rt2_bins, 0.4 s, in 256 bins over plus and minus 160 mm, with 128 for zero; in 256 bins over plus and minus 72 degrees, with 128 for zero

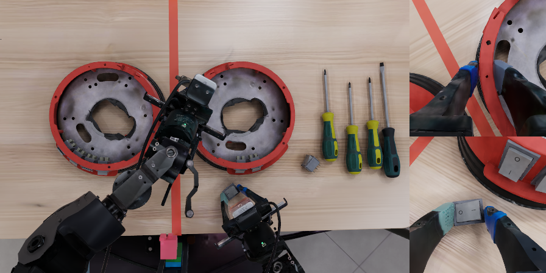R 176 -121 28, 66 38 -65, 51 -86 1, 32. L 381 -49 65, 60 -25 -76, -48 -87 -9, 13. Camera 296 -39 808, 0 -4 -100, -2 -100 4

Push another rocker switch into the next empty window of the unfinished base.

0 127 127 134 128 128 128 255 128 128 128 128 128 128 255
